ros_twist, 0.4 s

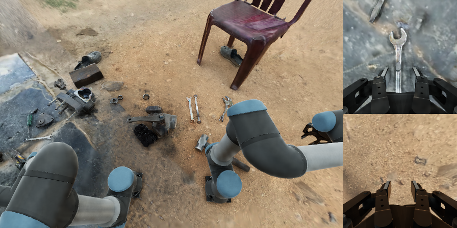R 231 -691 262, -1 0 -100, -82 -57 0, 36. L -100 724 68, 0 0 -100, -17 -98 0, 39. Camera -122 32 1072, 50 0 -87, 4 -100 2

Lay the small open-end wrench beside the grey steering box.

right_twist: {linear: {x: 0.000, y: 0.000, z: 0.000}, angular: {x: 0.00, y: 0.00, z: 0.00}}
right_gripper: {position: 0.036}
left_twist: {linear: {x: 0.000, y: -0.008, z: 0.007}, angular: {x: 0.01, y: 0.00, z: 0.00}}
left_gripper: {position: 0.025}
